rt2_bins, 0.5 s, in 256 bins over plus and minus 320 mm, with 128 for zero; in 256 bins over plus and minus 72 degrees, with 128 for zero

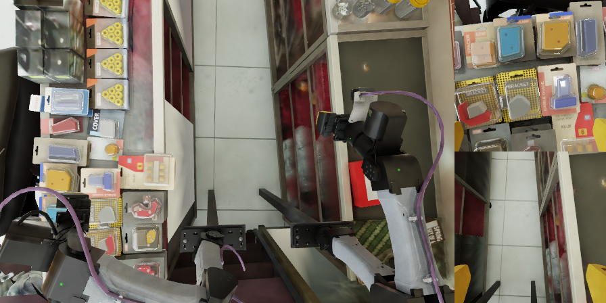R 369 -159 256, 56 1 -83, 1 -100 0, 85. L 119 511 306, 7 45 -89, 99 -12 1, 92. Camera 273 188 974, 1 -6 -100, -1 -100 6

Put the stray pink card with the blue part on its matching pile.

0 128 128 128 128 128 128 20 128 128 128 128 128 128 0
